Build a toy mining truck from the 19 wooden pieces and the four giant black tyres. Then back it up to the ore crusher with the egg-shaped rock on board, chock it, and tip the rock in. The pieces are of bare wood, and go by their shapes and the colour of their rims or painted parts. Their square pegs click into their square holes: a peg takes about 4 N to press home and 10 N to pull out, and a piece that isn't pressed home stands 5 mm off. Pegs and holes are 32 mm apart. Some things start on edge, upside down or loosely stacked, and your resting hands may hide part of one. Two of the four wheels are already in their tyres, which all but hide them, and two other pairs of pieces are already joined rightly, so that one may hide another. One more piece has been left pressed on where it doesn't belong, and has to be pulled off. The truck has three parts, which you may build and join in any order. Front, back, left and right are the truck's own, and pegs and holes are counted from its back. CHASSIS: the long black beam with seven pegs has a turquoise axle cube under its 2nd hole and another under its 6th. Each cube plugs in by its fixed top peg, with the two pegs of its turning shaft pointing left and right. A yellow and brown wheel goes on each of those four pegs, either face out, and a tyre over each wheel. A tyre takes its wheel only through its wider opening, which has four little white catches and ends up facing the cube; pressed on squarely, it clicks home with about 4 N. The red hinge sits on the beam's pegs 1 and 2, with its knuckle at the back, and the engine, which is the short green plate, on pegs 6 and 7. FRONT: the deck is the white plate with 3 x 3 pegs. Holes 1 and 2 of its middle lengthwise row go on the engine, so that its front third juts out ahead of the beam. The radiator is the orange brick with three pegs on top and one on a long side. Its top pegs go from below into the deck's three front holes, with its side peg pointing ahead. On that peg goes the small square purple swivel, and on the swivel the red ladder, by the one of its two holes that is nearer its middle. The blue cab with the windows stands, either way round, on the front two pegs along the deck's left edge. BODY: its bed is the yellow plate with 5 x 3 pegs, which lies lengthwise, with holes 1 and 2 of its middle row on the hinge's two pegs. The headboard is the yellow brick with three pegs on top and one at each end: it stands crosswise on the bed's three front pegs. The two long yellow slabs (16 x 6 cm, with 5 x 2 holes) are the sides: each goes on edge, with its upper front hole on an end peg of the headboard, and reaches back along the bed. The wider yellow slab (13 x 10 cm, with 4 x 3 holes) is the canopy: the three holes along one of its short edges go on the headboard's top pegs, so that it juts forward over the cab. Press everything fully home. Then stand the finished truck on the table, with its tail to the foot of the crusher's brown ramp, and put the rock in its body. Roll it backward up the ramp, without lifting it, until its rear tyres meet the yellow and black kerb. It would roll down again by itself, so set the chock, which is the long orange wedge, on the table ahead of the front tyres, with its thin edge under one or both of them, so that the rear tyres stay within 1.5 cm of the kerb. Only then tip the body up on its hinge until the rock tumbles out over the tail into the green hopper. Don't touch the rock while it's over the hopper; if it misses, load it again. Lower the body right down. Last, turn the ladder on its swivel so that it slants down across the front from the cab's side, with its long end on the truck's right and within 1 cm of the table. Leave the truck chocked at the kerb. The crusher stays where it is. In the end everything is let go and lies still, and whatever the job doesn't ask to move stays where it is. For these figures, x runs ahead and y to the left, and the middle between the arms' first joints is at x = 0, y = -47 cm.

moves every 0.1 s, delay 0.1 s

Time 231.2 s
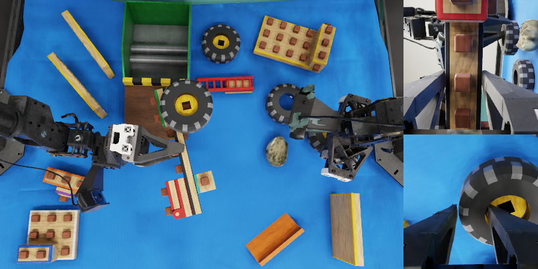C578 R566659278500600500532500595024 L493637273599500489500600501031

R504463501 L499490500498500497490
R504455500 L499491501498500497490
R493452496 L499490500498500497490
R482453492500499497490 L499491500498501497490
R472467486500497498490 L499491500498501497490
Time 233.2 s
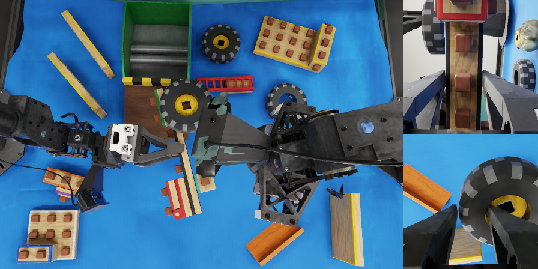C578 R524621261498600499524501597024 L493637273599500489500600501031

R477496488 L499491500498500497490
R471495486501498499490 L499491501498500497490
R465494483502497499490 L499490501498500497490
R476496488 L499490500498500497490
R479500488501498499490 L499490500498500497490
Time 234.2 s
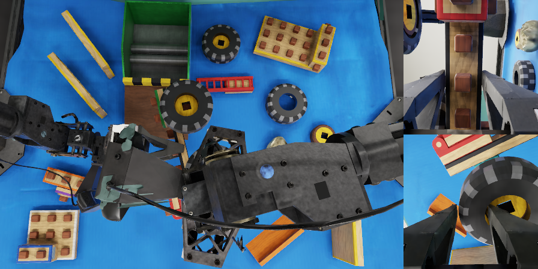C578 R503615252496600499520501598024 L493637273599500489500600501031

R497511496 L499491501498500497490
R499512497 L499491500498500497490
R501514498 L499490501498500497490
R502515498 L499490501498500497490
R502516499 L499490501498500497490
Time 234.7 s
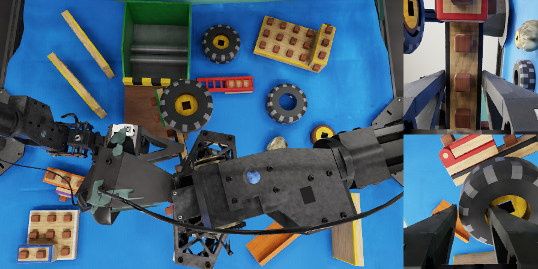C578 R501618251495600499519502598024 L493637273599500489500600501031

R503514499 L499490500498501497490
R504510498 L499490500498501497490
R503507499 L499490501498500497490
R503505499 L499490501498500497490
R504505499 L499490501498500497490
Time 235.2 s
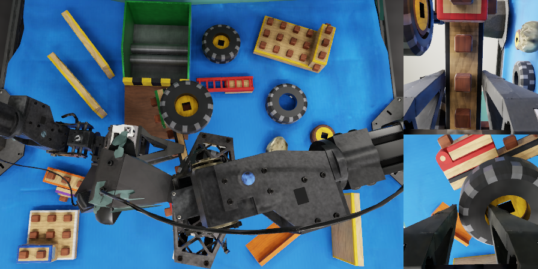C578 R501620251496600499519502598024 L493637272599500488500600501031

R503506498 L499490501498500497490
R503506499 L499491501498500497490
R503505499 L499491501498500497490
R503506499 L499491501498500497490
R503505498 L499490501498500497490
R504506498 L499490502498500497490
R503506499 L499490502497500497490
R503503499 L499490502498500497490
R503504498 L499491502498500497490
R502504500 L500490503498499497490
R502503500 L500490502498499497490
R502504499 L499490501498500497490
R502504500 L499490501498500497490
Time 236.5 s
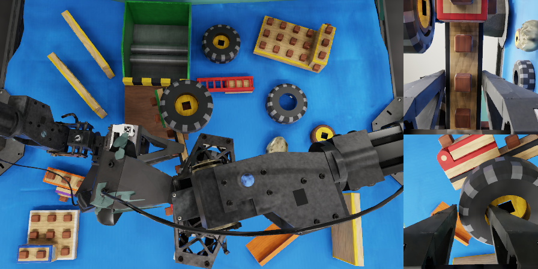C578 R501620251496600499519501598024 L493637273599500489500600501031

R502504499 L499490500498500497490
R502504500 L500490500498500497490
R502503499 L499490499498501497490
R502504500 L499490500498500497490
R502504499 L499490499498501497490
R502503500 L499490500498500497490
R502503498 L499489499498501496490
R502503500 L499490501498500497490
R503504500 L499490500498501497490
R502502500 L499490501498500497490
R502504500 L499490500498500497490
R502504499 L499491501498500497490
R502503500 L499491501498500497490
R502503500 L499490500498500497490
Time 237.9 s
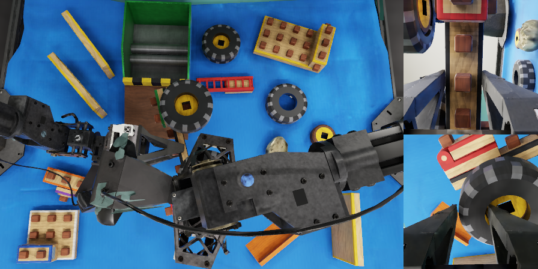C578 R501620251496600499519501598024 L493637273599500489500600501031

R501506500 L499490500498500497490
R500509499501498498490 L498492500498501497490
R500509500 L499491500498501497490
R501508501 L499490500498500497490
R501507499 L499491501498500497490
R500510500501500498490 L500490501498500497490
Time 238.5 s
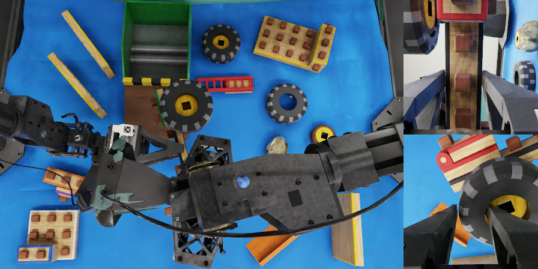C578 R501622251497600500518501598024 L493637273599500489500600501031

R501514500501500496490 L500489500498500497490
R501515499501500496490 L499491501498500497490
R501511501501500497490 L499491500498500497490
R500509500 L499489500498500496490
R501508501 L500488500498500496490
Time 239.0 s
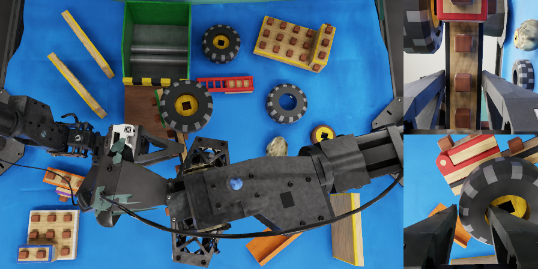C578 R501624251498600500518500598024 L493638273599501489500600502031

R501507500 L499489501497500496490
R502513500 L499490501497500497490
R504519499 L499490501497500497490
R505523499502500499490 L499488500497500496490
R505522501 L499487499497501495490
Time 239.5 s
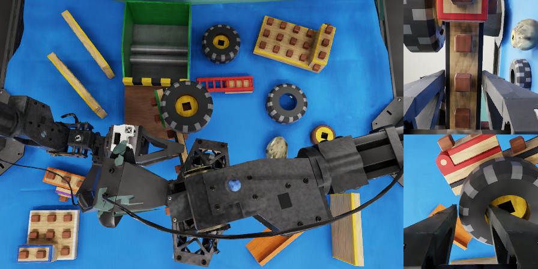C578 R501627251499600500518500598024 L493639273599502489498600502031

R505516500 L499487500497501495490
R505512501 L500485501497500495490
R505511501501500497490 L500485500497500495490
R504511501501500497490 L500483500497500494490
R503499500501500497490 L500483500497500494490
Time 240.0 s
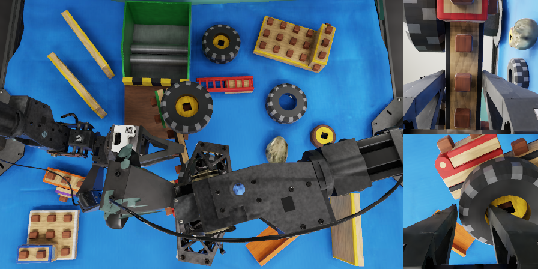C578 R501629251496600501517500599024 L493639273599503489497600502031

R501488500501500497490 L499484500497500494490
R500489499 L500484500497500495490
R500493499 L500487500497501496490
R500496499 L499489500497500497490
L499490500498500497490
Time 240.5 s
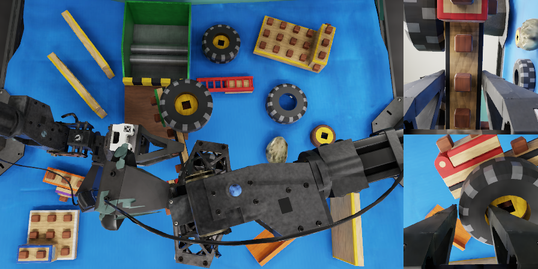C578 R501626251499600502517499599024 L493637273599500489500600501031

L500490500498501497490
R500498499 L499491500498500497490
R500498499 L500490500498500497490
L499491499498501498490
L500490501498500497490
L499491500498500497490
L499491500498500497490
L499491499498501497490
L499492500498501498490
L499491499498501497490
L499491500498500497490
L499492500498500498490
L499492500498500498490
L500491501498500497490
L499492500498500498490
L499492499498501498490
L499491500498501497490
L499491500498501497490
L499492500498500498490
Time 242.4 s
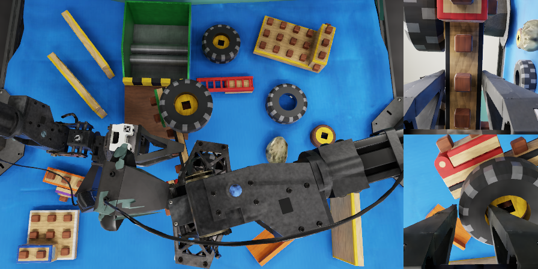C578 R501626250499600502517499599024 L493637273599499489501600501031

L499492501498500498490
L499492500498500498490
L499492500498500498490
L499492500498500498490
L499492500498500498490
L499492501498500498490
L499491501498500497490
L499492500498501497490
L499492500498501497490
L499491500498500497490
L500491502498500497490
L499492501498500498490
L499492501498500498490
L499492501498500498490
L499491500498501497490
L499492501498500498490
L500491500498500497490
R499500501500501500516 L499493500498500498490
R501499500500501500516 L499493501498500498490
R500500500500500500512 L499492500498501498490
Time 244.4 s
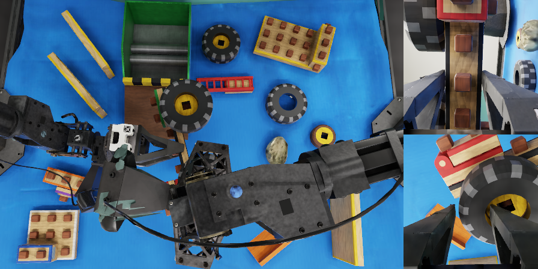C578 R502626250499600502517498599037 L493637273599500489500600501031

L499491500498500497490
R498501503 L499491502498500497490
R499500503 L499489500498500496490
R498502502 L499490500498500497490
R499484503 L499491500498500497490
R499468504 L499491500498500497490
R502469525500497499500 L499490500498501497490
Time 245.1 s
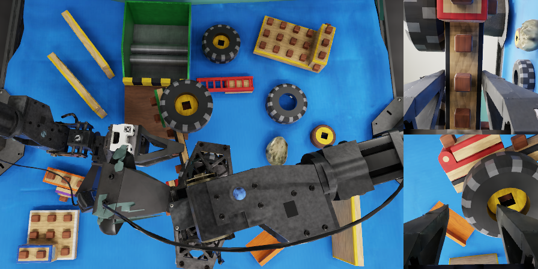C578 R502620250499600502517498599040 L493637273599500489500600501031

R505477544500493499500 L499491500498501497490
R507486562500493499500 L501490499483501498490
R509487571500493500500 L502490499468502500490
R511492572500493499500 L504490498460502501490
R513494568499492499500 L505490496459503502490
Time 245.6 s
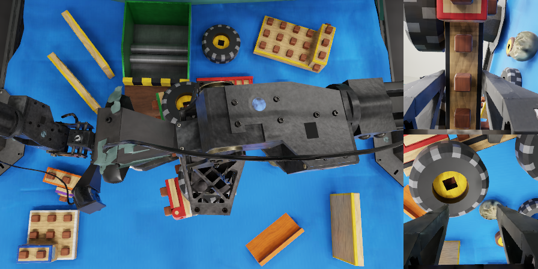C578 R505612271500600501500499600040 L493638272599500488496596471031

R513499568499492499500 L506489496458503502490
R513502568499491499500 L506489496458503502490
R513516563499492499500 L506487495458503501490
R513528558500493500500 L506487496459502501490
R511541551499494500500 L507487495459503501490
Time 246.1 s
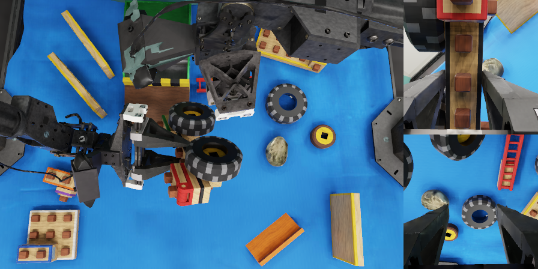C578 R510616299500600501484499599040 L495638271599501487489558419031

R511547548499495499500 L506488495459503501490
R510550545499495499500 L506488494460503502490
R510551544500495499500 L506489495460503502490
R511555544499495498500 L506489495460503502490
R511557544499495498500 L506489494460503503490
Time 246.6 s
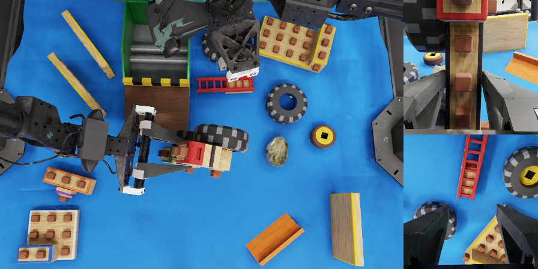C578 R513634317499600501473499596040 L497638269599500485485496401031

R513559543499495497500 L506490494460503503490
R512559541499495498500 L506488496459502503490
R510553528499498498500 L506489495460502503490
R509549516 L506489494460503503490
R507532506 L506488494461503503490
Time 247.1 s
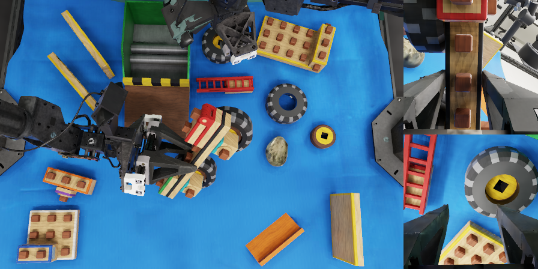C578 R515656331499600501467499594040 L499637268599501484489430429031

R506518502 L507488494461502503490
R506510502 L507488495461502503490
R507511501 L507488494460502503490
R505506502 L506489494461502503490
R505504502 L506488493461502503490
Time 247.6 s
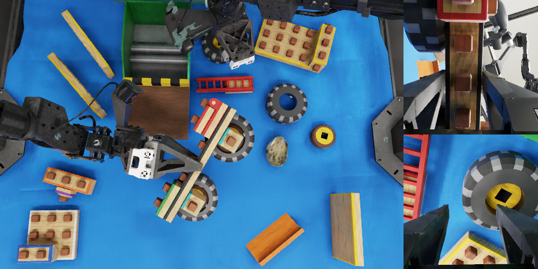C578 R515658331500600501467499594040 L501637266599502484498402479031

R505505503 L504488495475502501490
R505505502 L503487496490502497490
R505505502 L503487498498501496490
R505505502 L503486497499501495490
R505505502 L502485497499501495490
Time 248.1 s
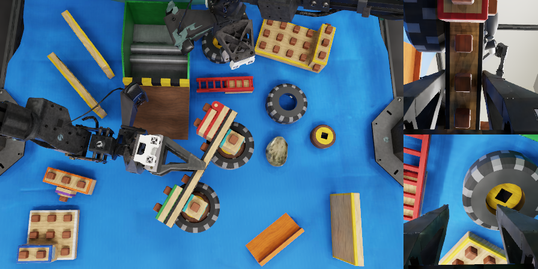C578 R515659331500600501467500594040 L502637266599502483502400499031

R505505503 L502487498499501496490
R505506501 L502487498498501496490
R505505502 L502487499499501496490
R505505501 L502487499499501496490
R505505502 L502486498499501496490
R504504502 L502487498499500496490
R505505502 L502486499499500495490
R504504501 L502485498499501495490
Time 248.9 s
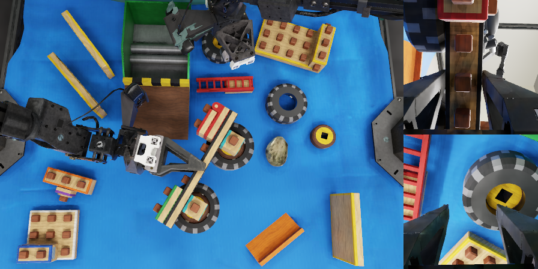C578 R515659331500600501467500594040 L502637266599503483503400500031

R505504502 L501486498499501496490
R504505502 L502487499499500496490
R505504503 L502487498499501496490
R504504502 L502486499499501496490
R504504502 L502485499499501495490
R504504502 L502485499499500495490
R505504502 L502486499499500495490
R505504502 L502485499499500495490
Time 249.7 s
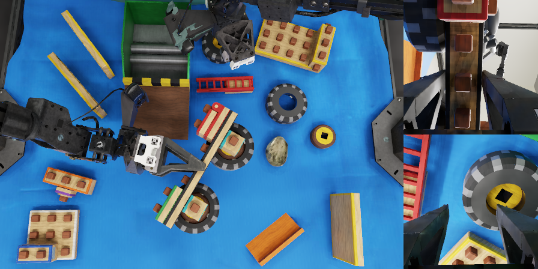C578 R515659331500600500467500594040 L502637266599503483503400500031

R504504502 L501486498499501496490
R504504502 L502486498499501495490
R505510503 L502485498499501495490
R505513505 L502487499499501496490
R506514506 L502486499499500496490
R506510505 L502486498499501496490
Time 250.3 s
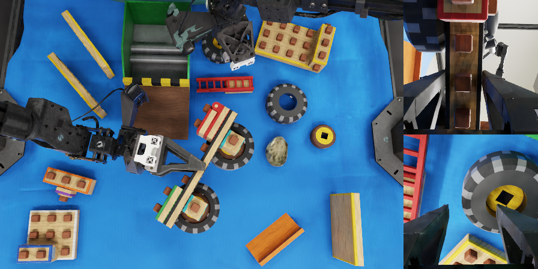C578 R516661332500600500467500594040 L501637265599503483503400499031

R504510503 L502486499499501496490
R504511503 L502485499499501495490
R503510502 L502485499499500495490
R504512502 L502485499499500495490
R504511503 L502486499499500495490
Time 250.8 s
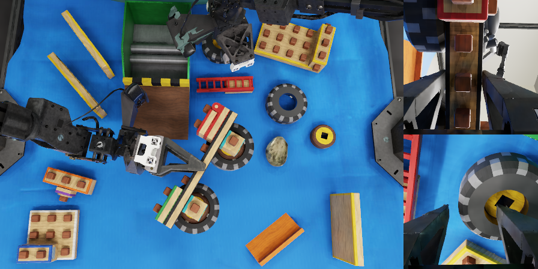C578 R516664332500600500467500594040 L502638265599503483503400499031

R503508502 L502485500499500495490
R503505502 L501485498499501495490
R504504502499501499473 L501485498499501495490
R503503502499501500473 L502486498499501496490
R504503502499501499484 L502486499499501496490
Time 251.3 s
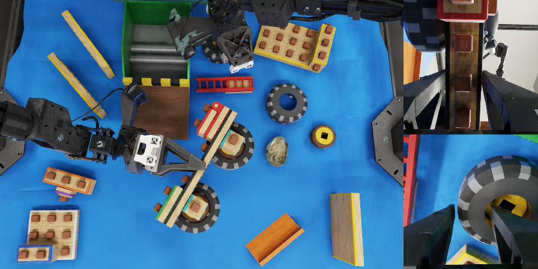C578 R516666332500600500467500594025 L502637266599503483503400500031

R504503503499501499488 L501486498499501496490
R504505502499501499488 L502485499499500495490
R503503502499501500488 L502485499499500495490
R503503502 L503485499499500495490
R504503501 L502485498499501495490
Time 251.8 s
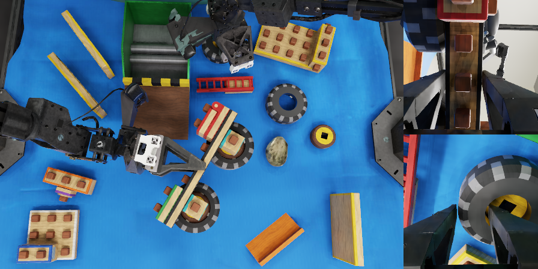C578 R516666332500600500467500594025 L502638266599503484503400500031

R504503503 L501487498499501496490
R503503502 L501486498499501495490
R503502502 L502484497499501495490
R503503502 L502486498499501495490
R503502502 L502486498499501495490
R503503503 L502486499499501495490
R503503502 L502487499499501496490
R504503502 L502486499499500496490
R503503503 L501486498499500496490
R504503502 L501486498499501496490
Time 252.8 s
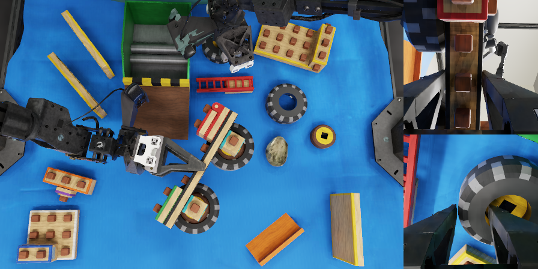C578 R516666332500600500467500594025 L502638266599503483503400500031

R504503503 L502486499499501495490
R503503501 L502485498499501495490
R503503502 L502485499499500495490
R503503503 L502486498499501495490
R505504502 L502485499499500495490
R504503502 L502486499499500496490
R503502502 L502486499499501496490
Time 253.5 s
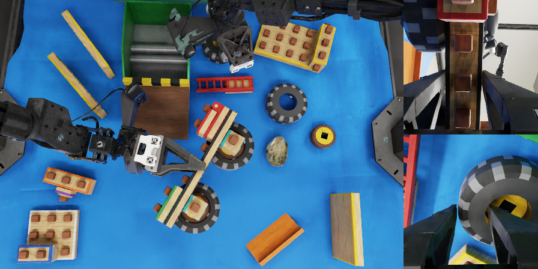C578 R516666332500600500467500594025 L502637266599503484503400500031

R503503502 L501486498499501495490
R503503501 L502485498499501495490
R503503503 L502485499499501495490
R504503502 L502486499499501495490
R504504501 L502486499499500496490
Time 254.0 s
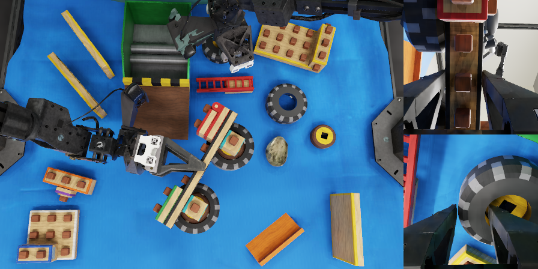C578 R516666332500600500467500594025 L501637265598502483502400500031

R504503502 L502486499499500496490
R504504503 L501487498499501496490
R504504502 L502486499499501495490
R504503502 L502486499499500496490
R504503503 L502485499499500495490
R503504501 L502485500499500495490
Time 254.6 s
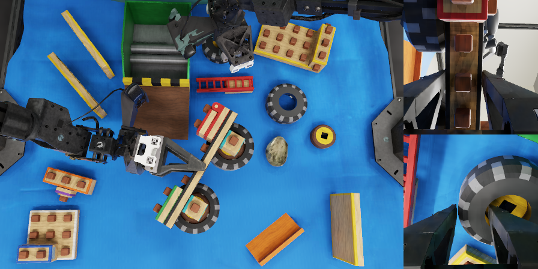C578 R516666332500600500467500594025 L502638266599503483503400500031

R503502502 L502485498499501495490
R503502503 L502485499499501495490
R504503502 L502486499499501495490
R504503502 L502485499499500495490
R504503502 L501486498499501496490
R503502502 L502486499499501496490
R504504502 L502486499499500496490
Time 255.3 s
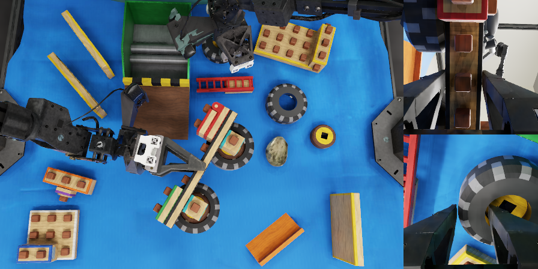C578 R516666332500600500467500594025 L501638265598503483503400499031

R504503502 L502485498499500495490
R504503503 L502485499499500495490
R504503503 L502485499499501495490
R504503502 L501485498499501495490
R503503501 L502484498499501495490
R504503502 L502485498499501495490
R504503503 L502485499499501495490
R503484502 L502485498499501495490
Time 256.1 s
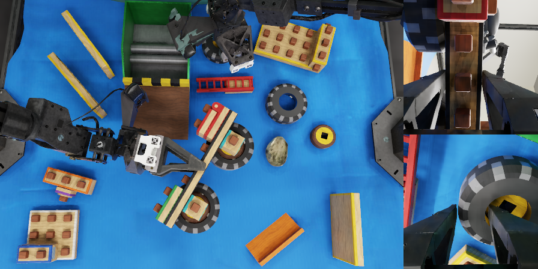C578 R516666332500600500467500594025 L502638265599503483503400500031

R503465502 L502485499499500495490
R502446504 L502485499499500495490
R497430505 L502486500499500495490
R495425503501500503490 L502485498499501495490
R496425501501500503490 L502486499499501495490
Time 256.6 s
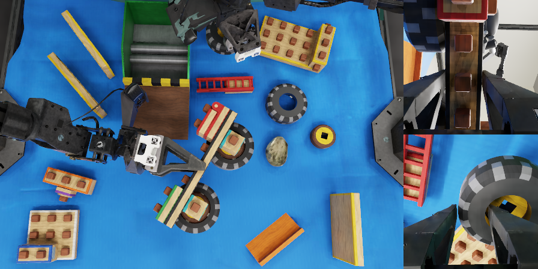C578 R518645332504600498467504594025 L502637265599503483503400500031

R496431487501495503490 L502487498499501496490
R495437472501489503490 L502487499499501496490
R492453453501480504490 L501488498499501496490
R489467439501475504490 L502486499499500496490
R490476434501473504490 L502487499499500496490
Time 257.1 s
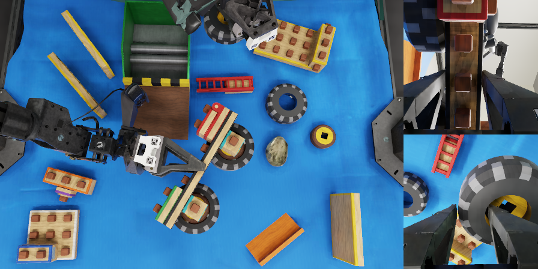C578 R515627320502600499449502586025 L502637265598503483503400500031

R493483433501473503490 L502486499499500495490
R494487434501474502490 L502487499499501495490
R495486436500474503490 L502486499499501495490
R495486435501474502490 L502487500499500496490
R495487436501474502490 L502486499499500495490
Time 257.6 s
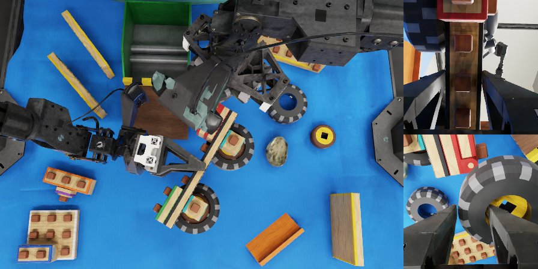C578 R512622291500600499419500559025 L502637265599502483502400500031

R494486435501474503490 L502487498499501496490
R492485436501474503490 L502486499500501496490
R492485435501474503490 L502486500499500496490
R491487436501474503490 L502485498499501495490
R491493440501476502490 L501486497499501495490
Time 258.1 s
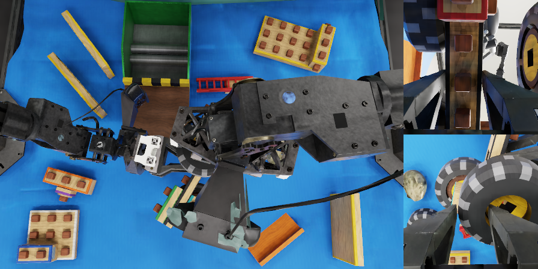C578 R510618263497600500402498521025 L502638265599503483503400500031

R492498443501477502490 L502486499499500496490
R494508464501485502490 L501486498499501496490
R495518483500494501490 L502485498499501495490
R496514496 L501485499499501495490
R498511501 L502486499499500495490
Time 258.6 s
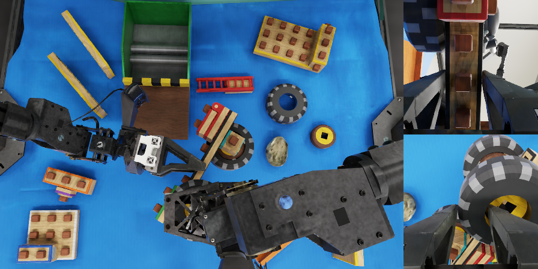C578 R508621247496600500400496501025 L502638265598503483503400500031

R499504502 L502485499499500495490
R500503502 L502485499499500495490
R500502501 L502486499499501495490
R500502501 L501485498500501495490
R500502502 L501486499500501496490
R499501502 L502485498499501495490
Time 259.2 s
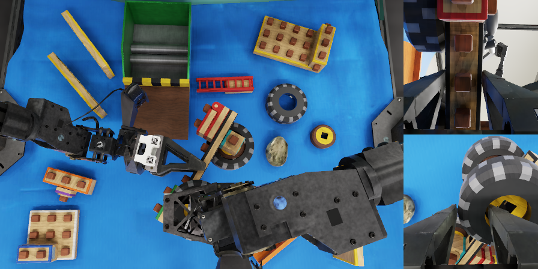C578 R508622247496600500400496501025 L502637265599503483503400500031

L502486499499500495490
L502486500499500496490
L502486500499500496490
R499501502 L501486499499501495490
L502485499499501495490
L502485498499501495490
L502485499499500495490
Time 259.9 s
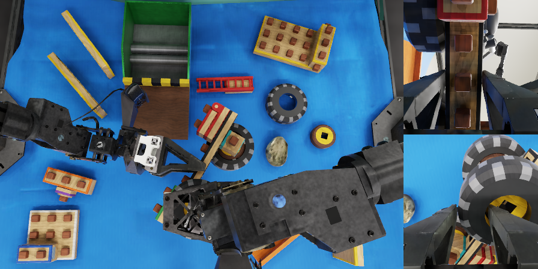C578 R508622248496600500400496501025 L502637265598503483502400500031

L502487499499500496490
L502488499499500496490
L502486499499501495490
L502486499499501495490
L502486499499500495490
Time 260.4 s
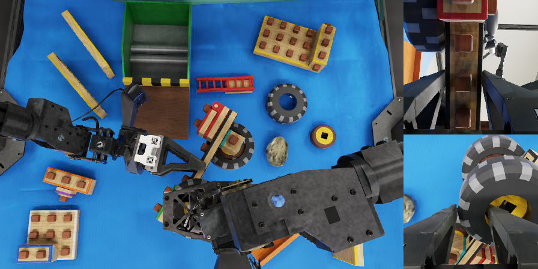C578 R508622248496600500400496501025 L502637265599502483502400500031

L502486498499501496490
L501487498499501496490
L502486499499501496490
L502486499499500496490
L502487498499501496490
L502485499499501495490
L502485500499500495490
L502485499499500495490
L501485498499501495490
L502485499499501495490
L502485499499501495490
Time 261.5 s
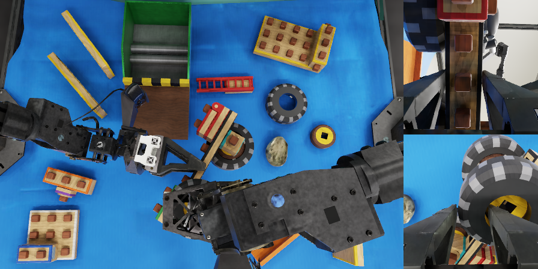C578 R508622248496600500400496501025 L502638265598503483503400500031

L502486499499500496490
L501486500499500496490
L502485499499500495490
L502485499499500495490
L502485499499501495490
L502485499499501495490
